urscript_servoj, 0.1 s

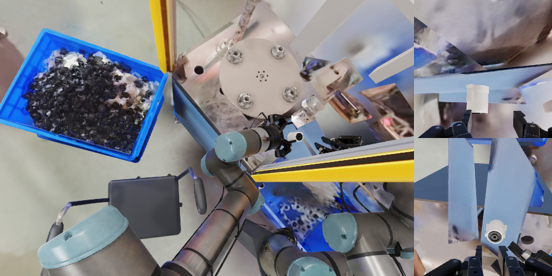R joints -103 -64 -143 -30 102 -39, 358 -508 808, 56 8 -83, -43 88 -20, 25. L joints 25 -39 80 -191 -109 22, 421 -452 747, 6 -88 -47, 98 -3 18, 58. Camera 349 -40 1422, 17 -17 -97, -24 -96 13
servoj([-1.8057, -1.1215, -2.4986, -0.5314, 1.7730, -0.6873]) # right
rq_move(182) # right
servoj([0.4336, -0.6812, 1.3936, -3.3362, -1.8953, 0.3831]) # left
rq_move(86) # left

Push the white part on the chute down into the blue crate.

rq_move(183) # right
servoj([0.4653, -0.7440, 1.4719, -3.3441, -1.9234, 0.4011]) # left
rq_move(87) # left
